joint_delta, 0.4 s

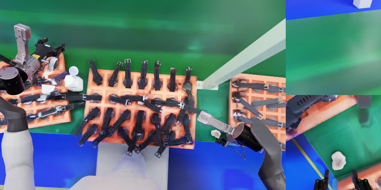R joints 100 103 -128 -124 10 49 55, 214 -400 66, 0 0 -100, 87 -49 0, 44. L joints -13 29 -5 -95 -14 54 -26, 566 314 148, 77 -24 -59, -28 -96 3, 71. Camera 244 -70 1010, 13 1 -99, 3 -100 0

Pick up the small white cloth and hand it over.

R503468443527548485418501
